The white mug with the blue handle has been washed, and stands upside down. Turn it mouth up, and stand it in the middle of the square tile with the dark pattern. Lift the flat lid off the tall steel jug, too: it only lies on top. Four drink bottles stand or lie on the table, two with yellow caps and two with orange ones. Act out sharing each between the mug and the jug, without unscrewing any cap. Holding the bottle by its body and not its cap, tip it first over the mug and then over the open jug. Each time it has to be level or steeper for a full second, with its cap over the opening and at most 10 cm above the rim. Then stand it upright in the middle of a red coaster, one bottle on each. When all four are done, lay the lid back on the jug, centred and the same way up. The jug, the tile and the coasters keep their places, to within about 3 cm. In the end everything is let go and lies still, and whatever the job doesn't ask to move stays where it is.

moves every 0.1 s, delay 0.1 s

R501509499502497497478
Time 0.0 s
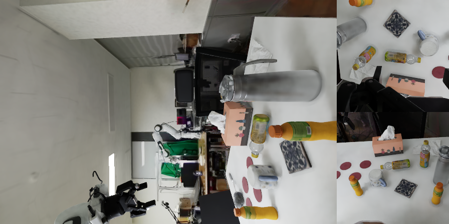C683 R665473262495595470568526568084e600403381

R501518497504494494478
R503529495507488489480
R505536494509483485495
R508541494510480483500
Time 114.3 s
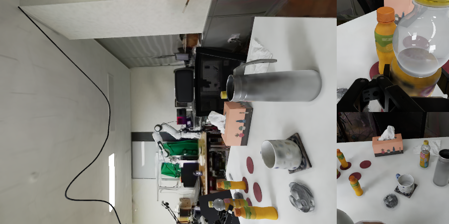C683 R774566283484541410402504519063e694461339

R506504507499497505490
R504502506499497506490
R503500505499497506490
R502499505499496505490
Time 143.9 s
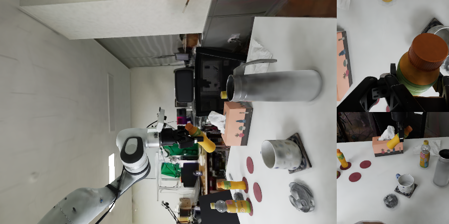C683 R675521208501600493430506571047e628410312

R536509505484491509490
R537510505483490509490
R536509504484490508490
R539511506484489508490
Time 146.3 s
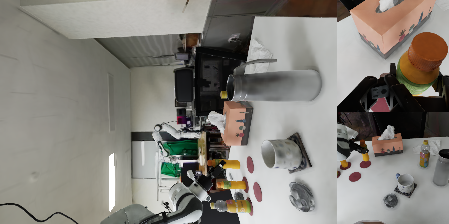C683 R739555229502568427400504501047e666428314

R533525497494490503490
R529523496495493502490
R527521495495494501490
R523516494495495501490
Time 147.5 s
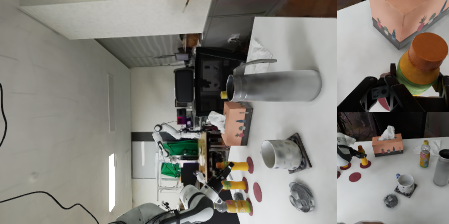C683 R747567231505566425400500493047e674439312

R515508495496496501490
R515505495496496500490
R515505495496496500490
R514505496496497501490
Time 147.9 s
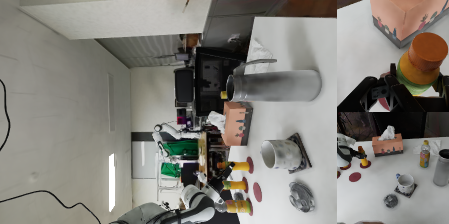C683 R747568231506566425400500493047e674440312

R512505497497498501490
R509505498
R506503498
R502501498
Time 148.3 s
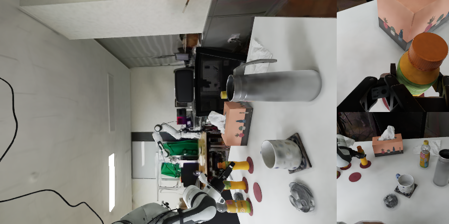C683 R750570230507564423400499491047e676442312

R499499498
R497498499
R497498501
R498498501
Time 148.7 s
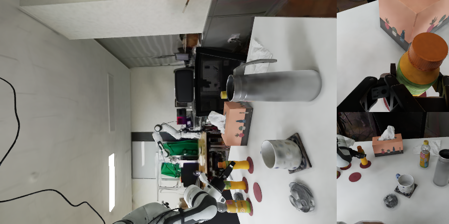C683 R751570229507563423400499490047e676444312

R498498502
R498498502
R498498502
R498498502
R498498502
R498498502
R498498502
R498498502
R498498502
R498499501
R498499501
hold
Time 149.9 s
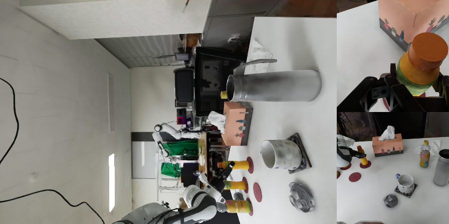C683 R751570229507563423400499490047e676443312

hold
hold
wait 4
R502504499
R502507499
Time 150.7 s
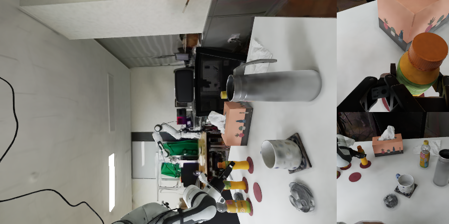C683 R750570230507564423400499490047e676443312

R503509498
R503511498
R503512498
R504513497
R504513497500500499538
R504512497500500499538
R505511497500500499538
R505510497499500499529
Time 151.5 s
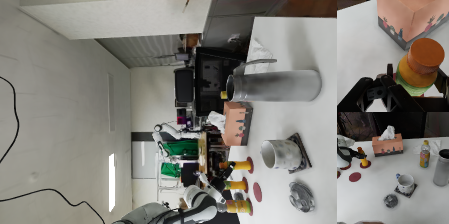C683 R750570230507564423400499490061e676443312

R505510497499500499518
R505510497500500499506
R505510497
R505510497
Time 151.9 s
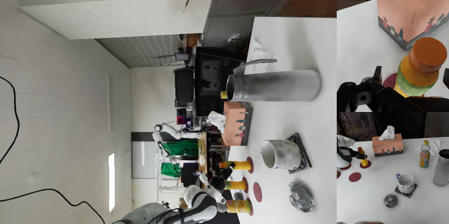C683 R750571230507564423400499490084e676443311

R504508498
R502505499
hold
hold
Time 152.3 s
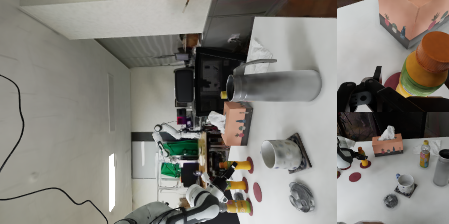C683 R751574229507564423400499490084e677446311

R500497501
R498490509500499498500
R497482518499499497500
R491467530499500495500
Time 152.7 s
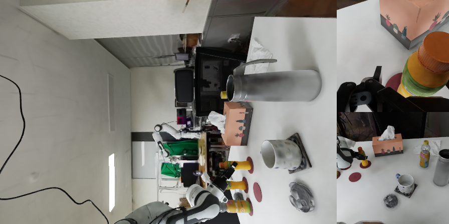C683 R752573229508563423400501490084e677445311

R484453540499500493500
R472437541498501491500
R460426538498501491500
R461441528498502494500
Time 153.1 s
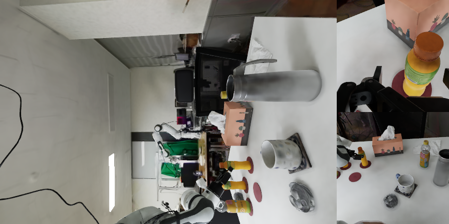C683 R752564236514561422401510489084e674437315

R452443514498503495500
R446445503497503494500
R443453491497504494500
R443459486498504495500
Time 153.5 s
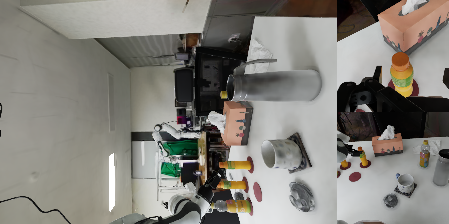C683 R743548238518557420402517490084e665423321

R446466483499504496500
R460476490500503497500
R463482488500504497500
R464486485500504497500
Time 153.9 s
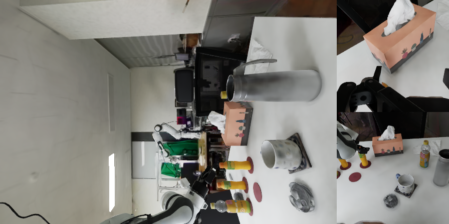C683 R730540231517555418402521494084e657416322

R460487479499505497500
R466489484500504498500
R465492482500504498500
R465494481500505498500
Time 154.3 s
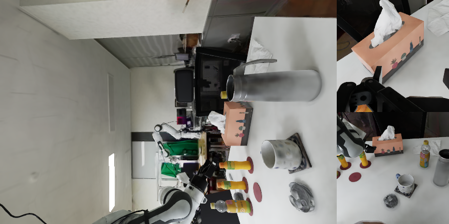C683 R721538224515553417403523497084e655415320

R462496477499506498500
R469497483500505499500
R469502482500505499500
R469507480501506500500
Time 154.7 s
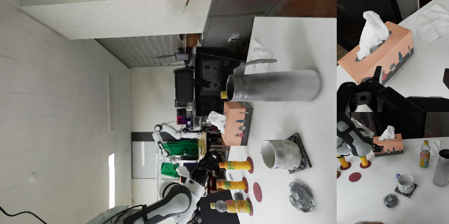C683 R713538217512552415403525502084e653415318

R465512475500508500500
R473511480501506500500
R474514477501507501500
R474516474500508501500
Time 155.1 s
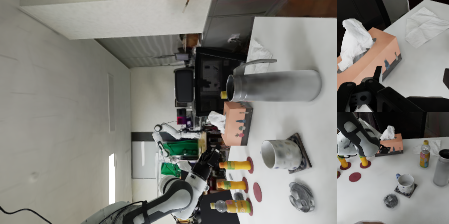C683 R703540210506552415403525508084e652416315

R471519470501510501500
R476516476501509501500
R474518475501510502500
R472518475502512503500
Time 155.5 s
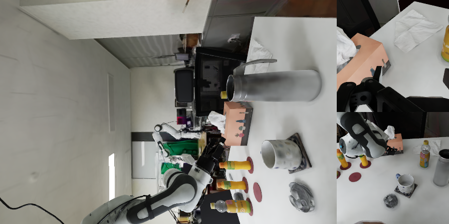C683 R695544203499552414404524515084e652420310

R468520472502514504500
R475515478502511505500
R473516476502512506500
R470517475503514507500
